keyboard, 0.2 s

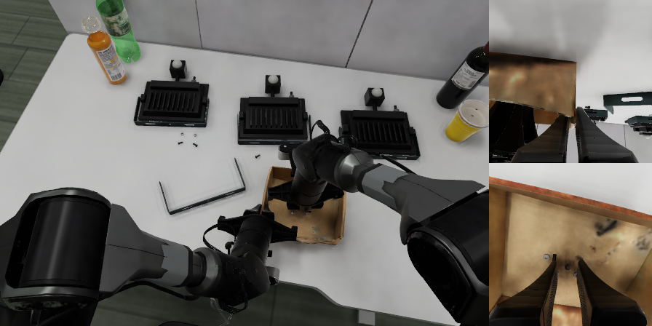R 118 681 249, 1 100 0, 100 -1 2, 19. L 36 655 225, 18 68 71, -98 8 17, 6. Camera 705, 0 89 45, 100 0 0

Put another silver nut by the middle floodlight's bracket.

R> f4 x7 L> x3
